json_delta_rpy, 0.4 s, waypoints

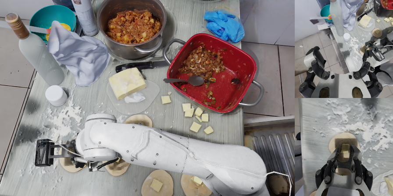R 312 250 30, -4 50 -87, 98 18 6, 34. L 355 440 260, 75 -31 -58, -40 -92 -3, 120. Camera 189 8 815, 39 5 -92, 12 -99 0

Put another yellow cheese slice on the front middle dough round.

{"right": {"position": {"x": 10.4, "y": -80.2, "z": 24.6}, "rotation": {"roll": -5.4, "pitch": -0.3, "yaw": -2.9}, "grip": 0.23}}
